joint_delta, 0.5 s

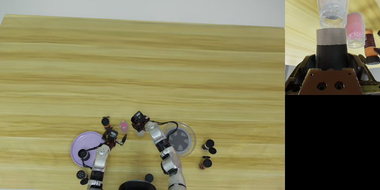R joints -58 -8 34 45 25 44 19, 406 26 129, 49 49 -72, -70 71 0, 53. L joints -8 15 -5 7 -4 26 -22, 351 119 88, 80 -35 -49, 40 92 -1, 78. Camera 21 -2 1218, 44 0 -90, 5 -100 2

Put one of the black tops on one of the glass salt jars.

R573449496366508522487459 L500500500500500500500501
